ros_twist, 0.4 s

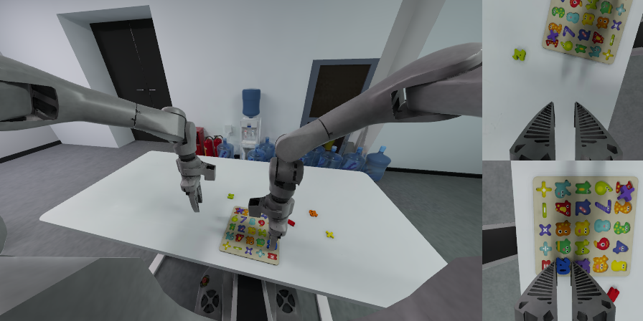R 95 -88 21, 0 0 -100, 97 -24 0, 33. L 228 220 87, 0 0 -100, -100 0 0, 45. Base. Camera -238 26 581, 87 0 -50, 0 -100 -1

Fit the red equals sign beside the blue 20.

right_twist: {linear: {x: -0.004, y: 0.001, z: 0.000}, angular: {x: 0.00, y: 0.01, z: 0.01}}
right_gripper: {position: 0.043}
left_twist: {linear: {x: 0.000, y: 0.000, z: 0.000}, angular: {x: 0.00, y: 0.00, z: 0.00}}
left_gripper: {position: 0.045}
cmd_vel: {linear: {x: 0.000, y: 0.000}, angular: {z: 0.000}}
